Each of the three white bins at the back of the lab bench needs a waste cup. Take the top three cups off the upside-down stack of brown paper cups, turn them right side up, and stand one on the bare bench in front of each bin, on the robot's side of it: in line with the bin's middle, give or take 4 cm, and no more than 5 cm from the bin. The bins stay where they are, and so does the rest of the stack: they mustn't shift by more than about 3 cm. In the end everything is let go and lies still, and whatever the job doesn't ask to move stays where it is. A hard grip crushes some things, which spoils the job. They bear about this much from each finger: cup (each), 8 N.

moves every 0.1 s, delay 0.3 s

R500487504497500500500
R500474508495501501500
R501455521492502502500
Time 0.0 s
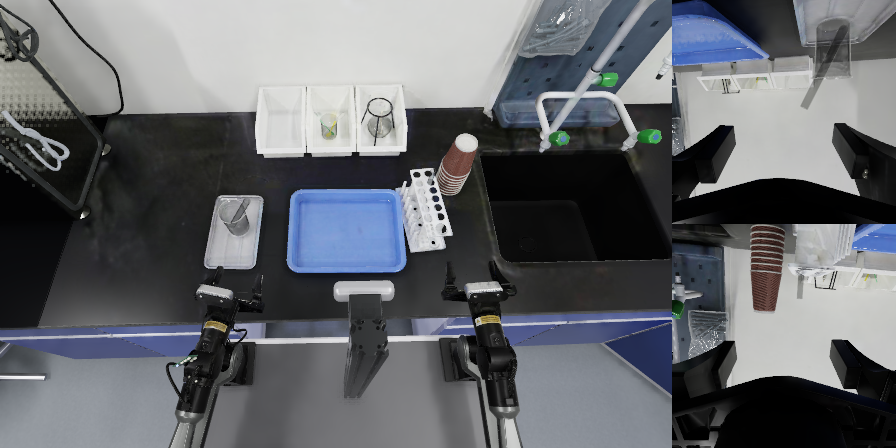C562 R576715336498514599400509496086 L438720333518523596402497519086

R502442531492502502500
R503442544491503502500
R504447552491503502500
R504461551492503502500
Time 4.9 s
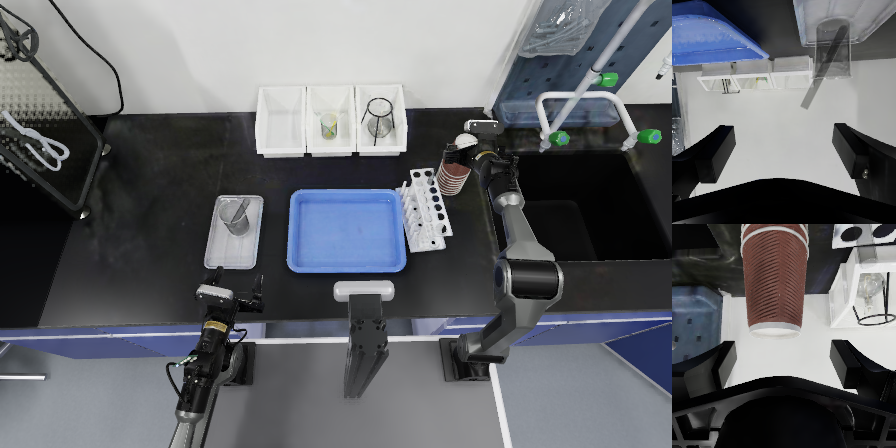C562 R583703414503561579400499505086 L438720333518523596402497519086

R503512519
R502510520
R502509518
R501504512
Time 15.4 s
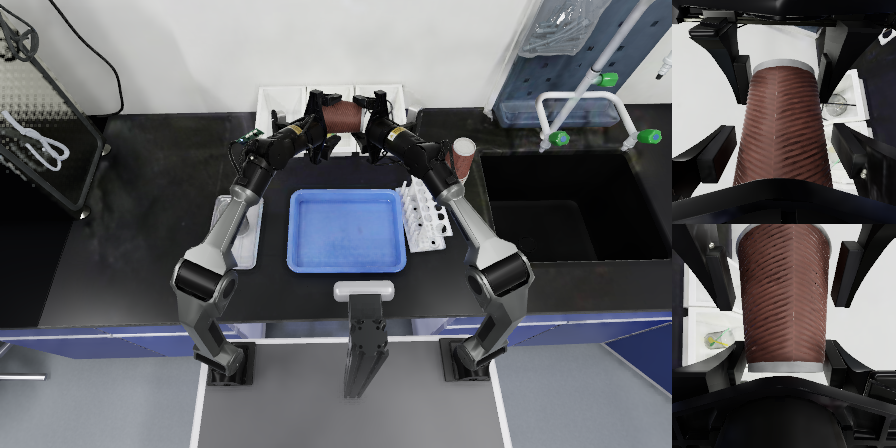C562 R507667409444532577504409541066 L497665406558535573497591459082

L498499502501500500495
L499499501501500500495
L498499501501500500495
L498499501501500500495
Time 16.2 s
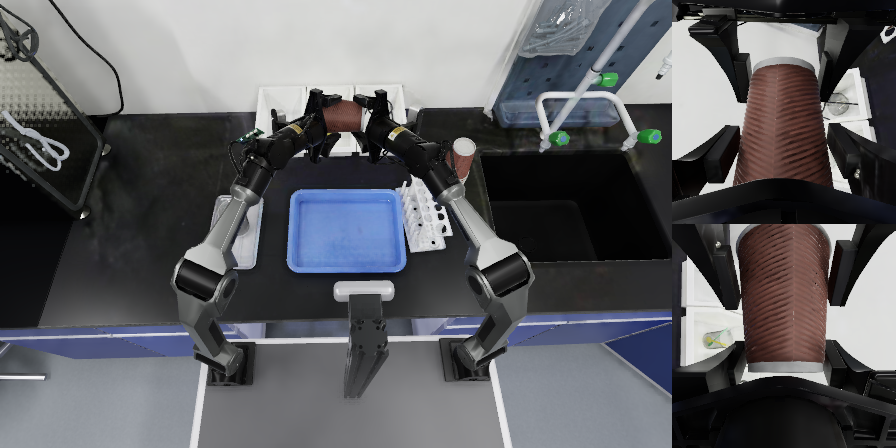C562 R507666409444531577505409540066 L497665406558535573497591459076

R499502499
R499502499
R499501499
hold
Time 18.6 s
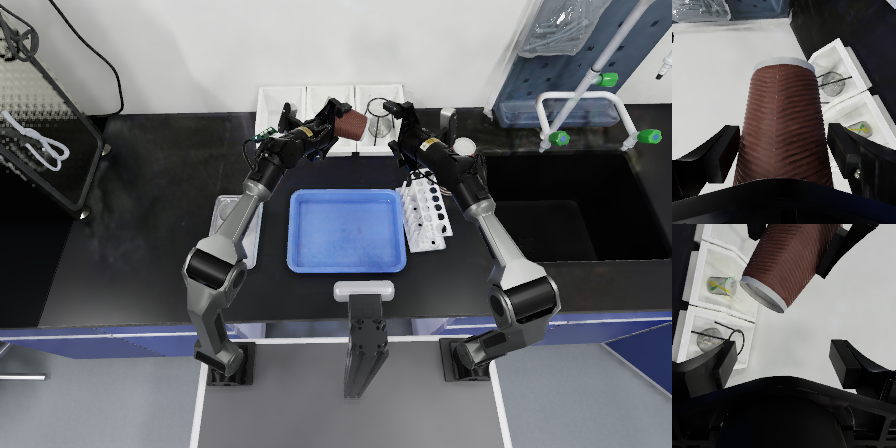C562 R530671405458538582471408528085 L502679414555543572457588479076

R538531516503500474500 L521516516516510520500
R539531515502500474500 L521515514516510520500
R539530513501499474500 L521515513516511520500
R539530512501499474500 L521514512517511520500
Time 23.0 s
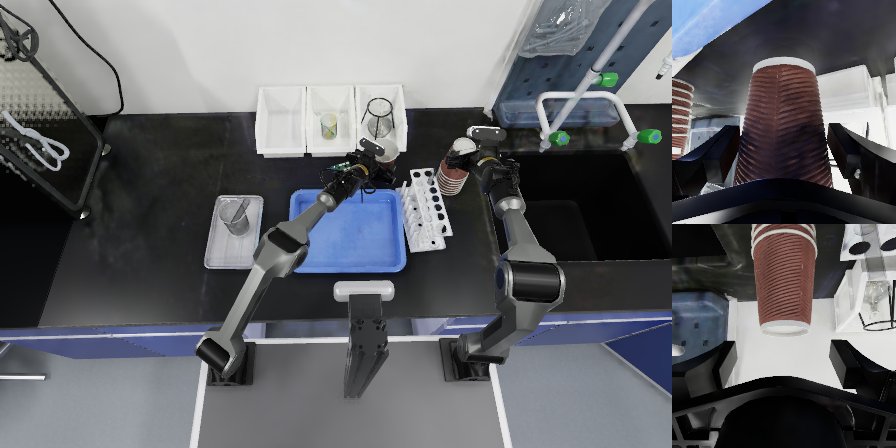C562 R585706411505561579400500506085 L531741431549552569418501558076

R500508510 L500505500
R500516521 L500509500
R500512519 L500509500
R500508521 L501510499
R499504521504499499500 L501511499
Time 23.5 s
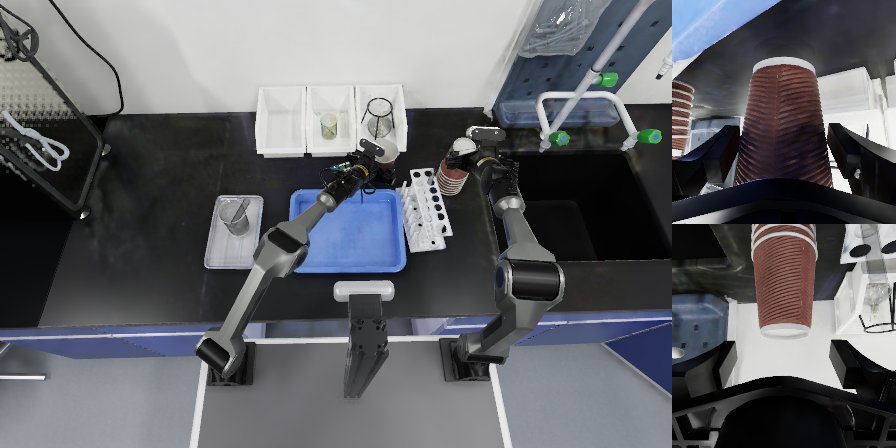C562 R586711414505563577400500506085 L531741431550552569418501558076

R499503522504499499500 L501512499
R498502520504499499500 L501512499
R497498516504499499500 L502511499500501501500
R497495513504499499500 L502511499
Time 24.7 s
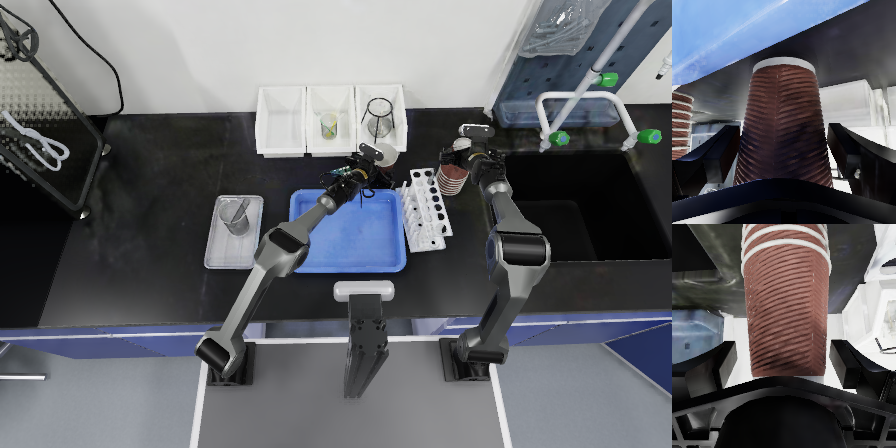C562 R587721425505564577400499507085 L531746431550552569419500558076

R497486504504499499495 L501506499499500501514
R497486504504499499495 L501506499499500501509
R497486504504499499495 L501504499500500501505
R497489502504499499495 L501502499
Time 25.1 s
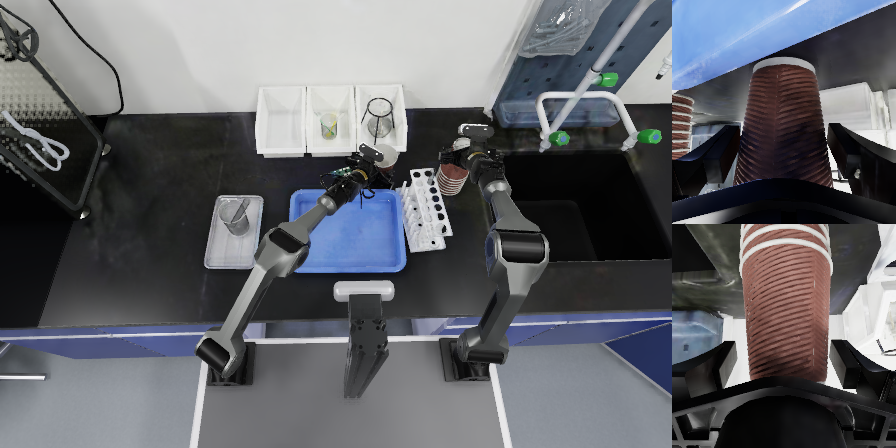C562 R587721426505564577400499507082 L531746431550552569419500558082

R498491501503499499495
R499493500502500499495
R500496499501500500495
R500498499500500500495
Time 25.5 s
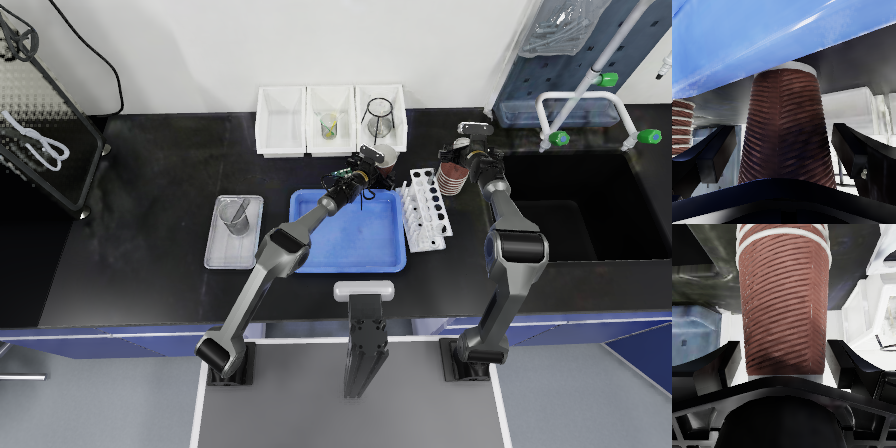C562 R586720427505562578400500506076 L531747431549553569419499558084

R500500499500500500495
R501501499500500500495
R500501500500500500495
R501502500499500500495
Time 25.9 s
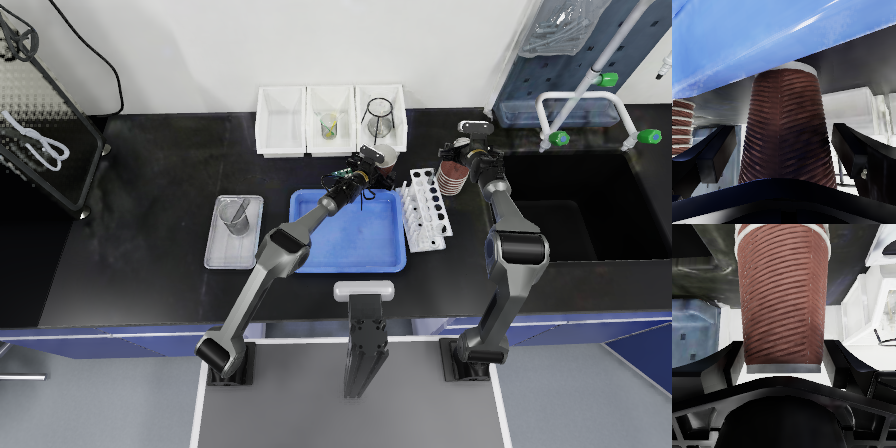C562 R586718427505561579400500506069 L531747431549553569419500558084

R501502499499500500495
R501501499499500500495
R500501500499500500509
R501502499
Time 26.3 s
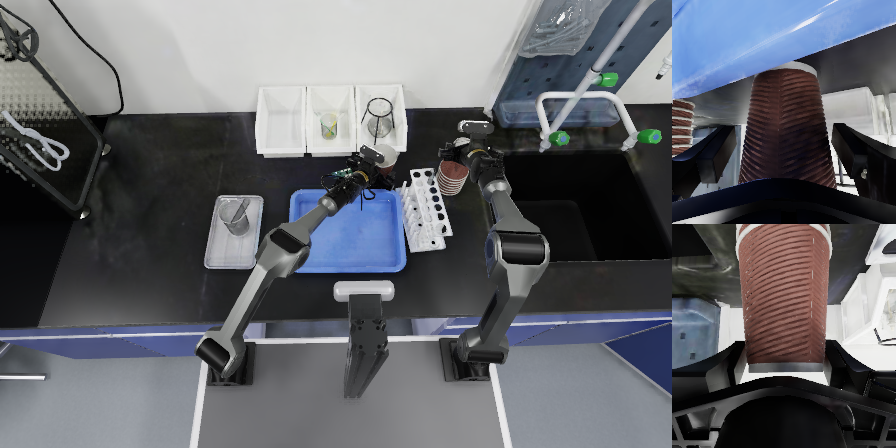C562 R586718427505561579400500506065 L531747431549553569419499558084

R500502499
R500501500
hold
R500487499 L494492492498500501500
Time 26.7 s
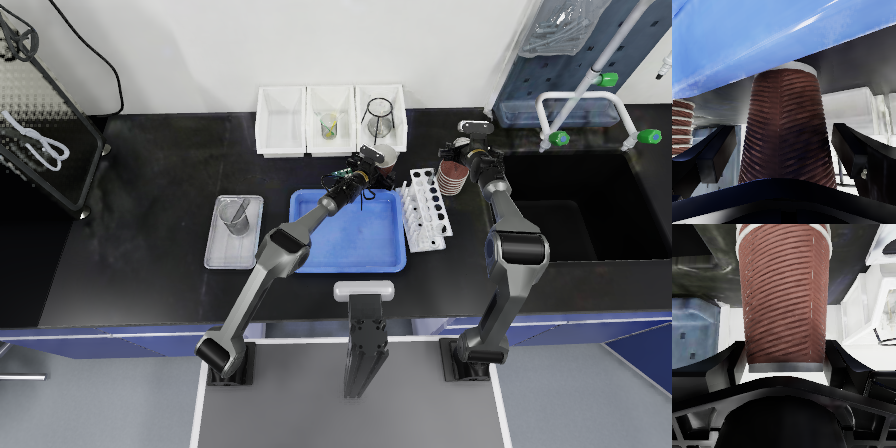C562 R586718427505561579400500506066 L531748430549553569419499558084

R500473499 L487485483497500502500
R501460499 L480478477496499502500
R501452499 L476471476496499500500
R502452498 L475471477496498499500
R500453498502501501500 L471474483494495497500
R499454499 L468477488492492495500
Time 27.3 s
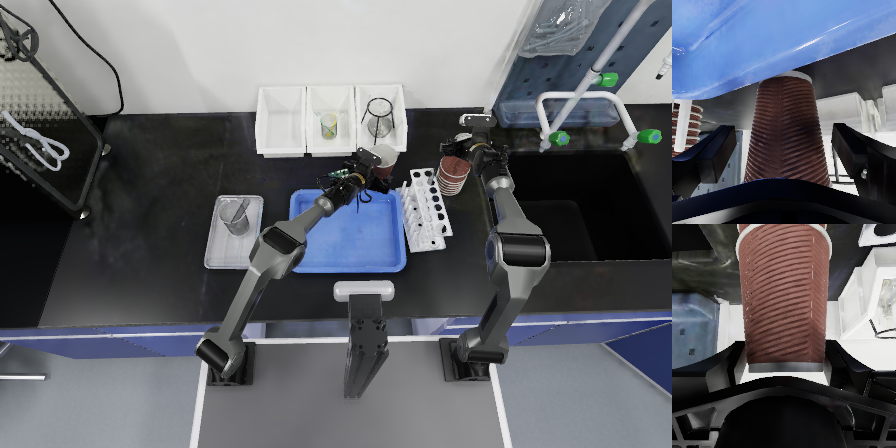C562 R585709427504562578400500506066 L526743423547558566418501558084

R497453499501501502500 L464480491490490493500
R486459499502502508500 L462482492487488491500
R474466500503503513500 L462484491486487490500
R471476500503503514500 L468489492487489492500
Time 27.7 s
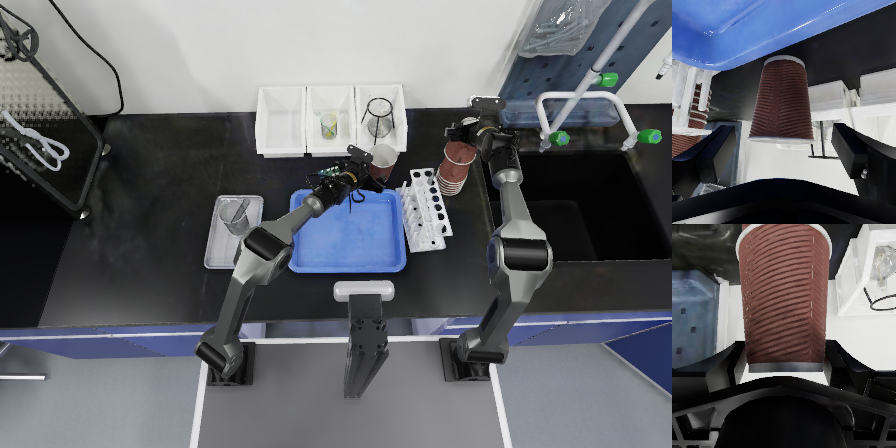C562 R585694427503561579400498506066 L519732418547559566416507553084

R464482501504502517500 L467490489487489491500
R461485501504502520500 L465490486485488490500
R468488501504502517500 L471495488487490491500
R467487501504503518500 L471494486487490490500
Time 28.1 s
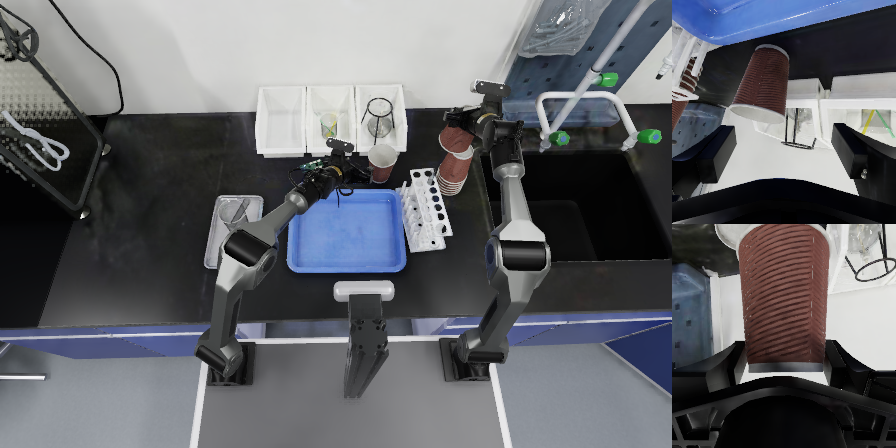C562 R577685427498560580402484510066 L508724415545560566411521541084

R464485501505503519500 L469494483485489490500
R470487501505502516500 L475498485486491492500
R467488500504502518500 L474497483486490490500
R462489498503502520500 L472497479485490488500
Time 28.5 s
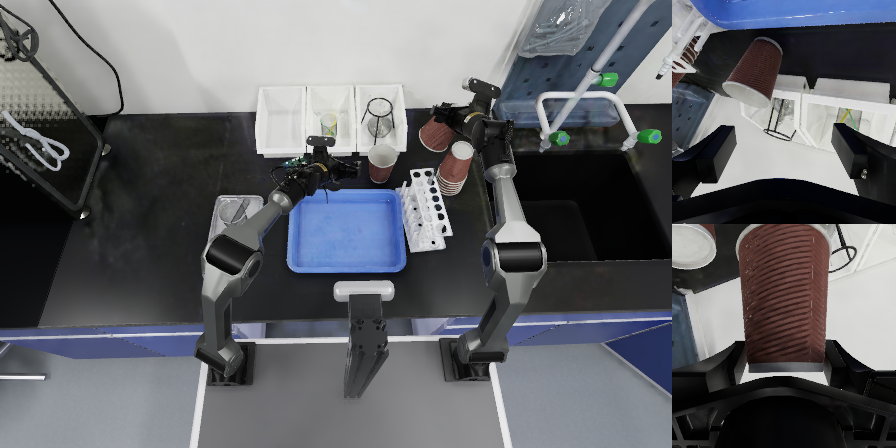C562 R565683427489557581408463514066 L498716411544562565411537525084

R471491499502502516500 L478502482486492490500
R468490497502502518500 L479500482485491489500
R463489496502502521500 L478498480484490487500
R458487494501503525500 L477496477482489484500
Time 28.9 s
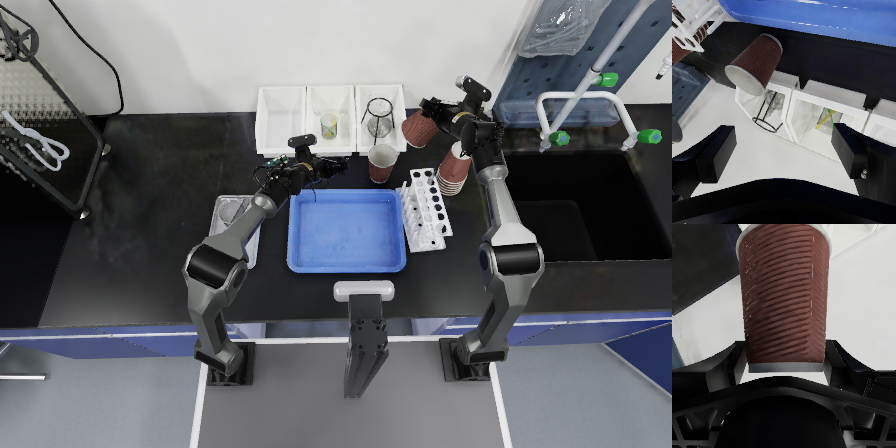C562 R555680426481554582417447516066 L490709406545562564414550512084

R456486493500503526500 L479493477482489482500
R456486492499502527500 L482491479482490481500
R457486491499502526500 L486491481482491480500
R459487490498502526500 L490489483482492479500
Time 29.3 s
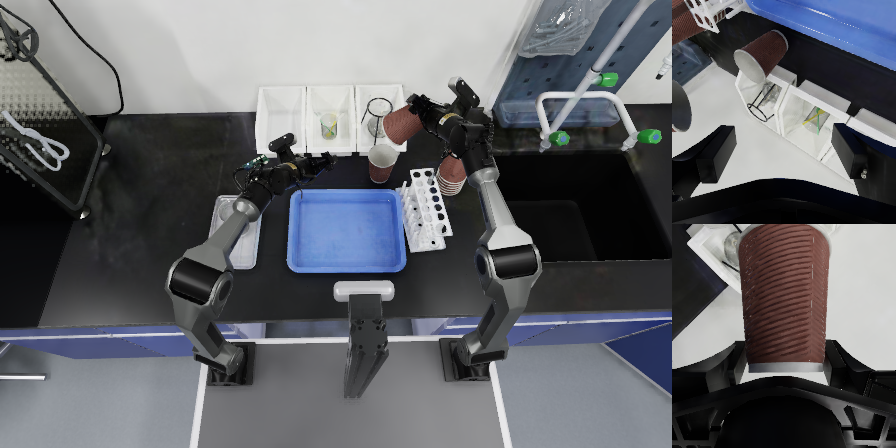C562 R542678423471550582433428520066 L483701399547561564424565495084

R460487489497502526500 L493488485482493478500
R461487488496502526500 L496484488483494477500
R461486487496502526500 L499479491484495476500
R463486486495502525500 L502473493486497475500
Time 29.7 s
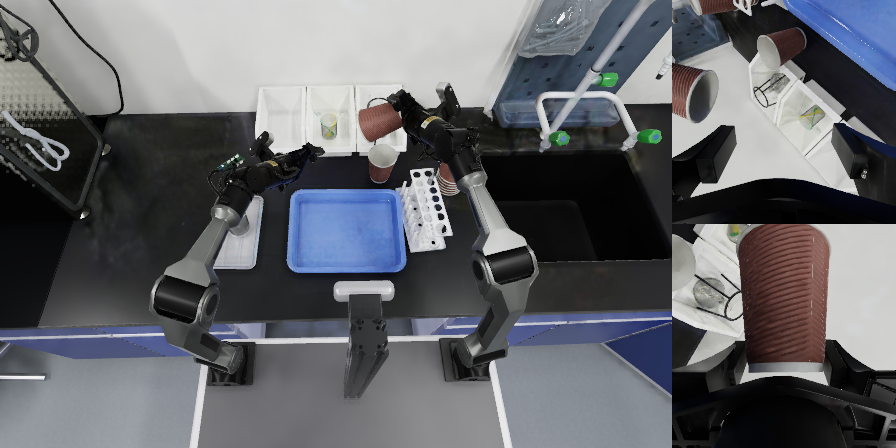C562 R530675420462545581453415525066 L478692395552557564439577482084

R465487486495501525500 L504471495486498475500
R475490490497501518500 L506482496488500481500
R477491491497501517500 L506482496488502481500
R477490491496501517500 L506479495488503480500
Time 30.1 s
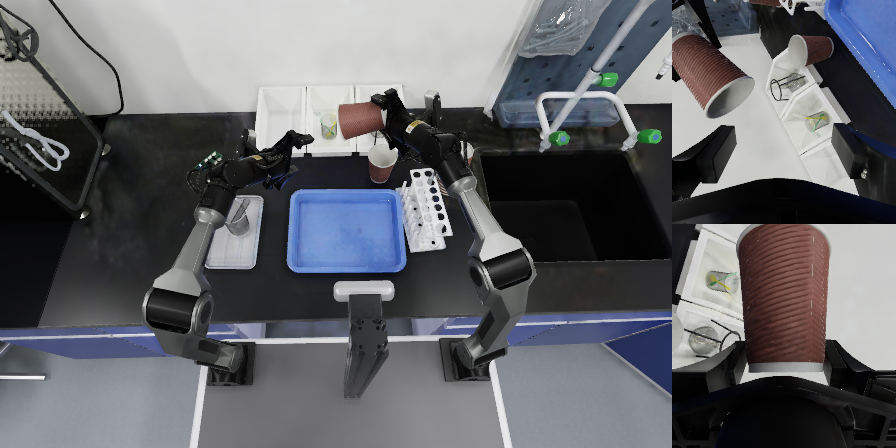C562 R518672415452540578478408533066 L476679393560547565462588471084

R479491491496501515500 L507481495489504482500
R483492493497501512500 L512482498490504482500
R488493495499501509500 L516485500490505483500
R491494497500500507500 L518489502490505484500
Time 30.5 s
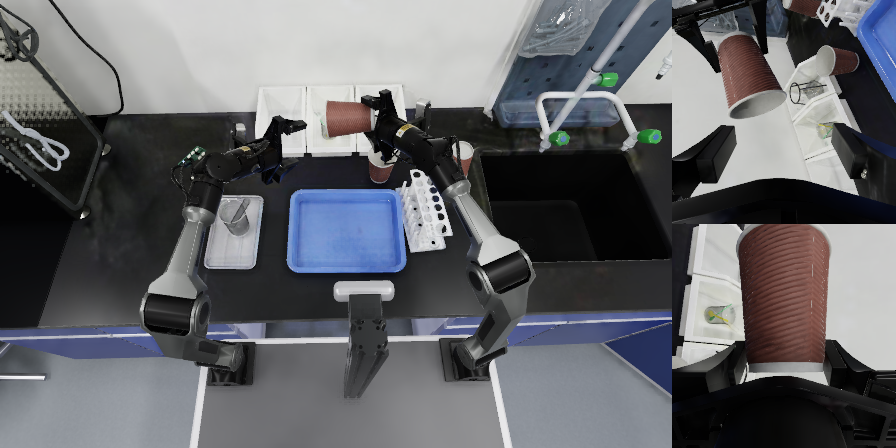C562 R511670411447536576495409540066 L475666391566538565480592466084

R492494497501500506500 L518494504490506486500
R494495498501500505500 L515504506490506489500
R496496499501500503500 L517513508490506492500
R497497501 L518518510491506494500
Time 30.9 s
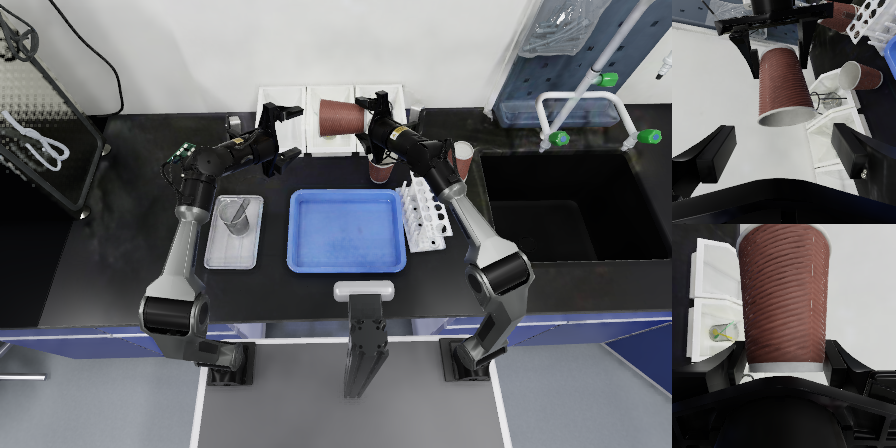C562 R508669409445535576501410543066 L477657391570530565491594466084

R498497501 L519519510491505494500
R498497501 L519518511492505494500
R498497501 L519517511492505494500
R498497501 L518517512492505495500
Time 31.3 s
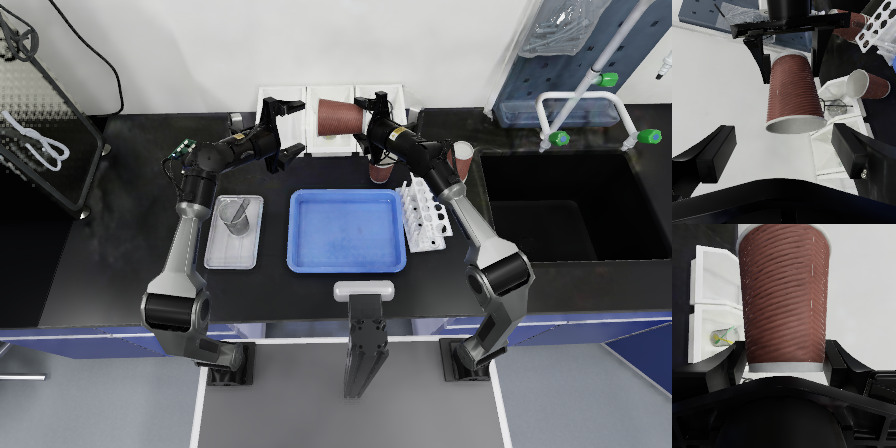C562 R508669409444534575503410543066 L479657392571529564493593465084

R499498501 L517516510492505495500
L514516508492504495500
L512516507493504496500
L511516506493504496500
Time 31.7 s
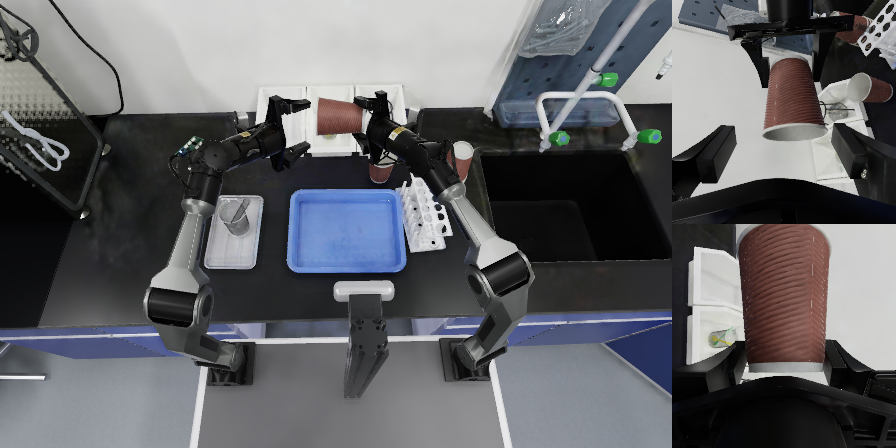C562 R507668409444533576504409542066 L481657394572528563494593465084

L511517506493505496500
L511518506492505497500
L509515504494504497500
L506509500496503498500
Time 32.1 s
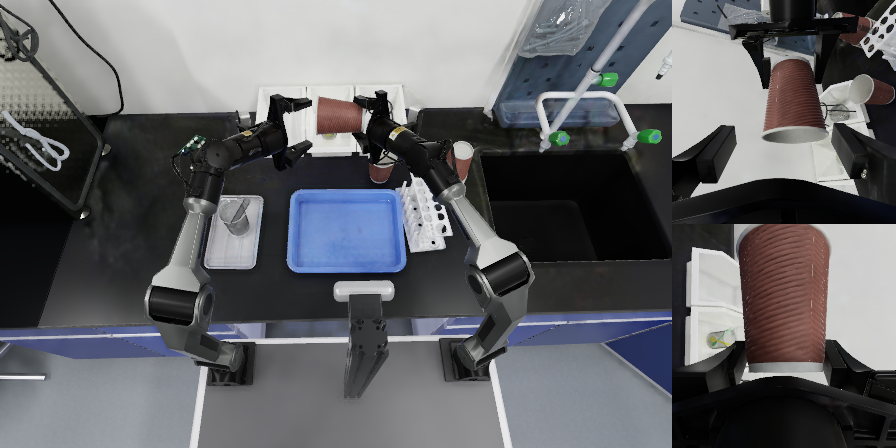C562 R507668409444533576504409542066 L483658395573528563497593463084

L504502498498503499500
L503502497
L501502498
hold
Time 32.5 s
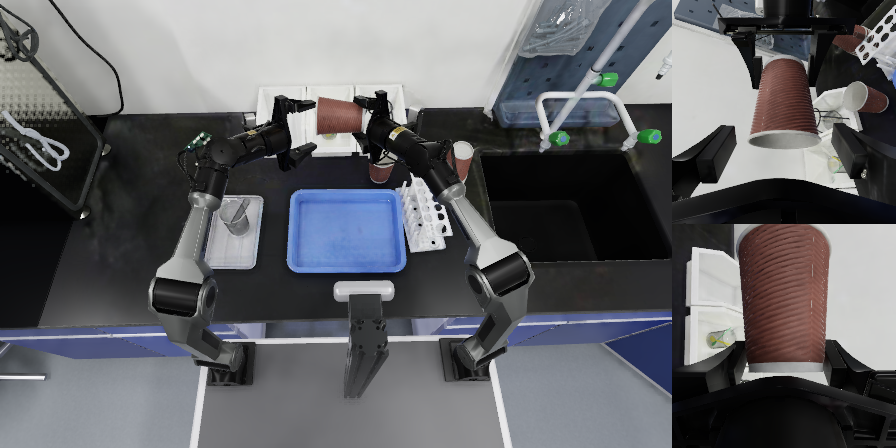C562 R507668409444533576504409542066 L484661396575529560498591459084

hold
hold
L508499504500498500500
L516499508500496500500
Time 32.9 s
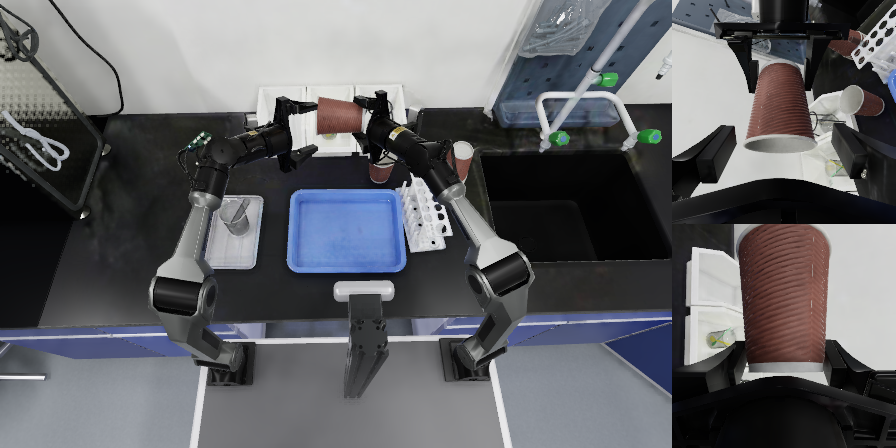C562 R507668409444533576504409542066 L485662395576530558497591458084

L522501513500496500500
L520504517500496500500
L513504515501496500500
L509503514501497500500
L508501512501497500500
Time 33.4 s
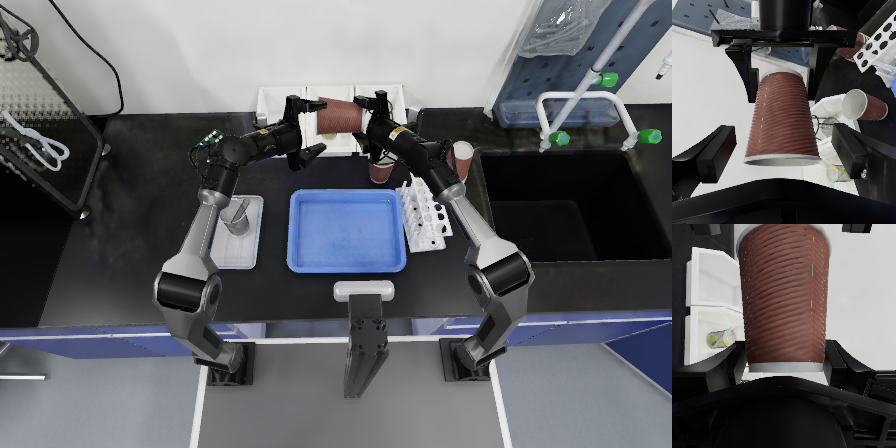C562 R507668409444533576504409542066 L491662398575530559497591458084

L508499511502497500500
L506498509502497500500
L504497509502497500500
L503496508502497500500
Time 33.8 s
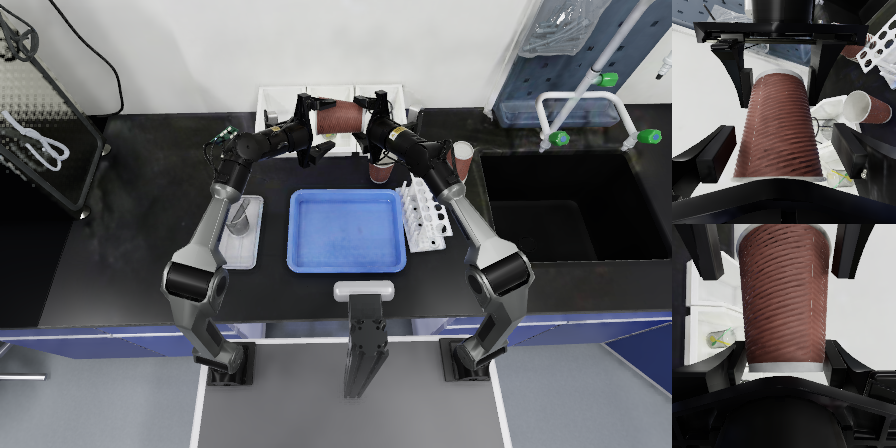C562 R507668409444533576504409542066 L495665401575531559497590457084

L504496508502498500500
L504497508502498500500
L503496506502498500500
L500495504502497500500
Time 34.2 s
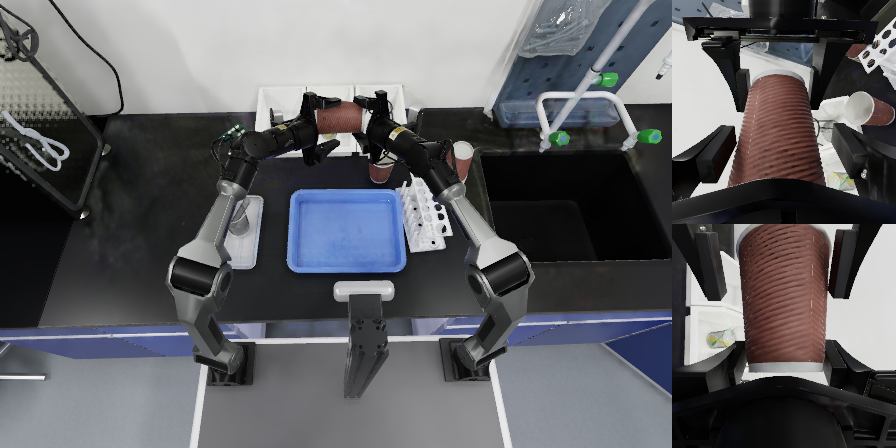C562 R507668409444533576504409542066 L498666404575531559497590457084

L498494503502497500500
L498494502502497500495
L497494502503498501495
L497495502502498501495
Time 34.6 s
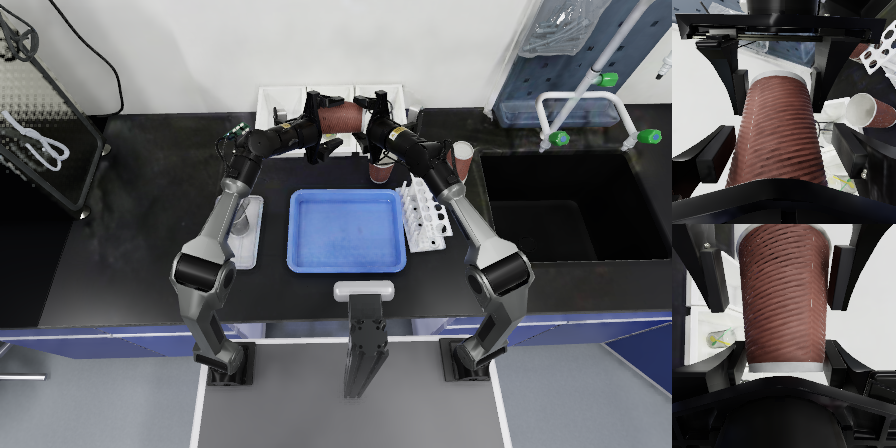C562 R507668409444533576504409542066 L499667405575531559497590457085

L498496501502498501495
L498496501501498500495
L498497500501499500495
L499497499501500500495
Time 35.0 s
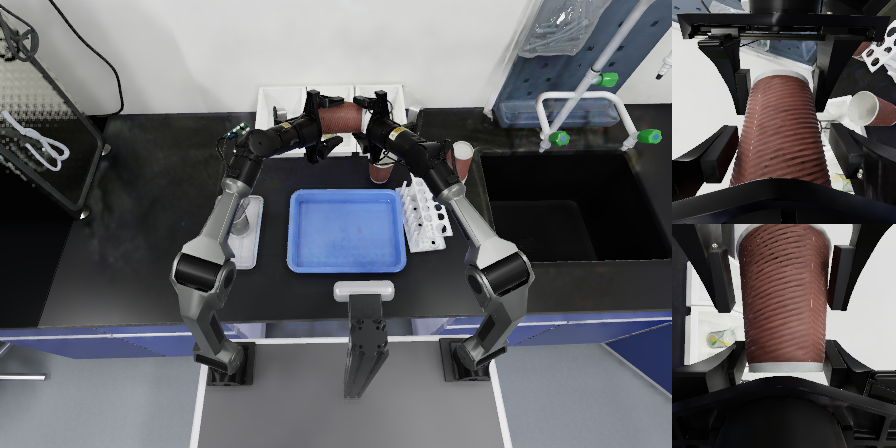C562 R507668409444533576504409542066 L499666405574531560497591458077

L499498499501500500495
L499498499501500500495
L499498499500500500495
L499498500500500500509
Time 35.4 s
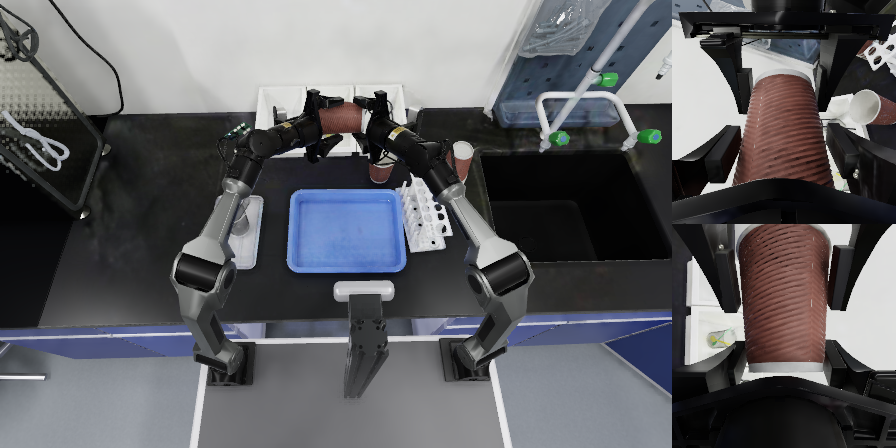C562 R507668409444533576503409542066 L499666405573530561497591458074

L499498499
L499498499
L499498500
hold
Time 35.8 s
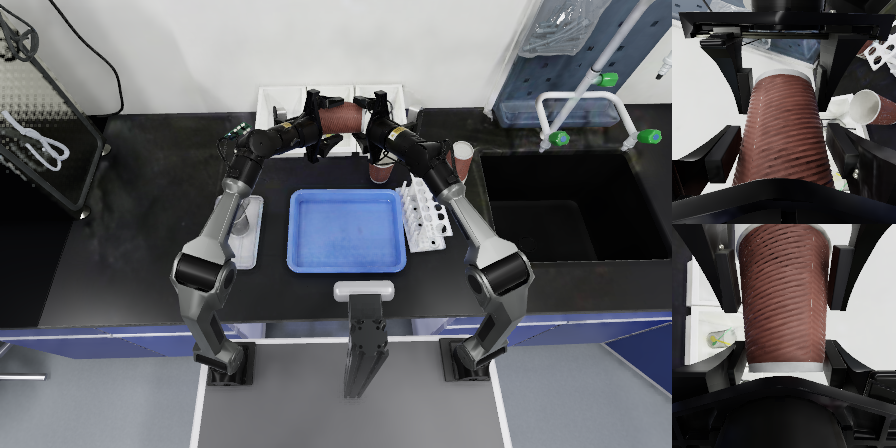C562 R507668409444533576504409542066 L499666405573530561497591458074

hold
R500499500500501500520
R500499500500501500520
R500500500500500500510
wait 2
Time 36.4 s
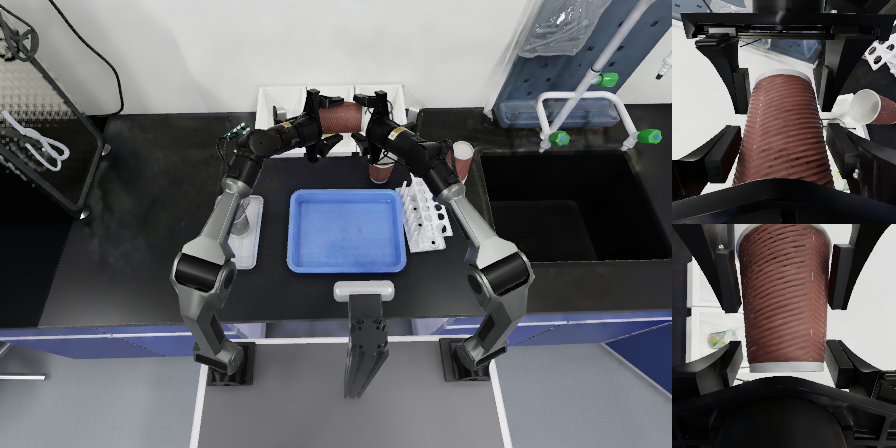C562 R507668409444533576505410543084 L499666405573530561497591458074

hold
R506496489 L491501495501500502500
R514492479 L482501489502500504500
R526495477502501495500 L483512495505501510500
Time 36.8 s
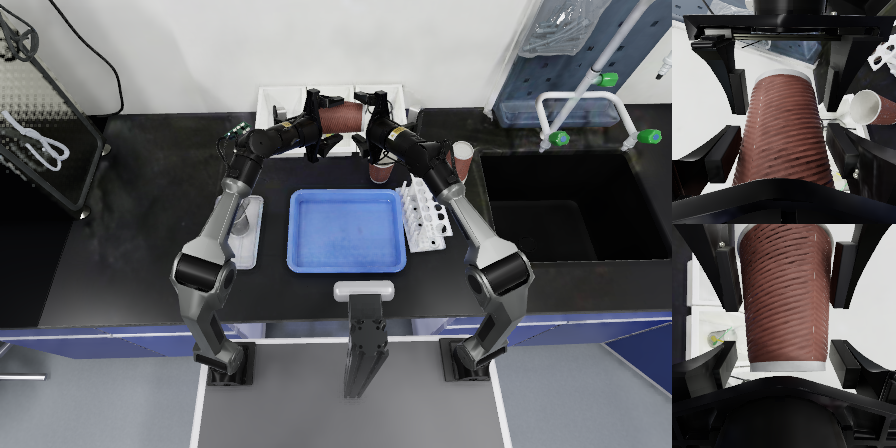C562 R507668409444533576504409542085 L499665405573530561497591458074

R536500480504502490500 L488525505507501515500
R531505488503502490500 L495527509505501514500
R530516500503501485500 L497535515506502517500
R531524509504501481500 L499541520507502520500
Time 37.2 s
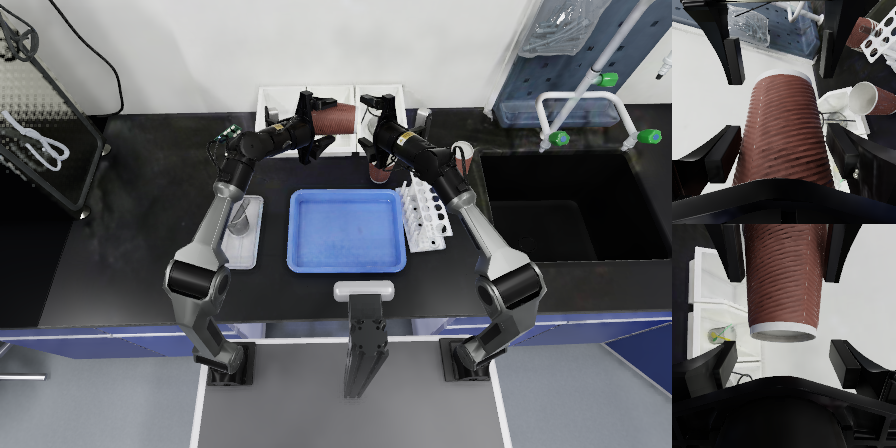C562 R515664402446532578500408538085 L493666403571533562488592464074

R534532514504501477500 L500547524509503523500
R535535516504502475500 L501547524510504525500
R535533516504501475500 L502544523511505525500
R536532517504501475500 L502541522511505525500
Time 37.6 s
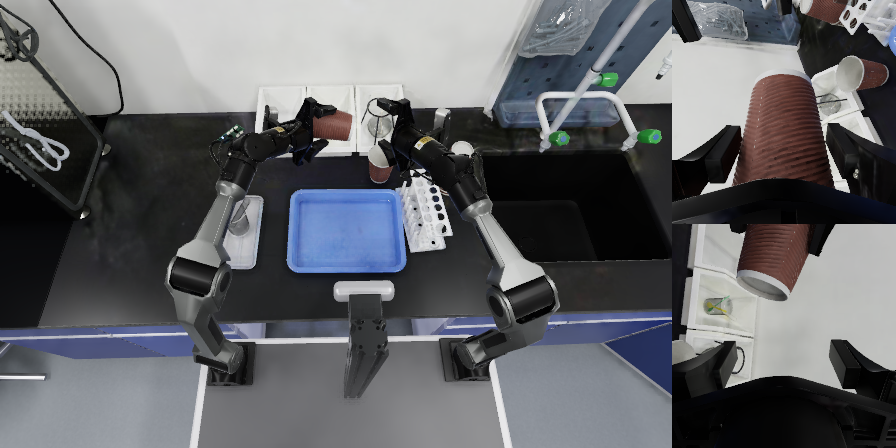C562 R525669403453536580483407532085 L492677408565543563468590471074

R536533517503500474500 L501538520512506524500
R537535516502500474500 L501536520512507524500
R537537515501500474500 L500535519512508524500
R538537514501500474500 L500535518512508524500
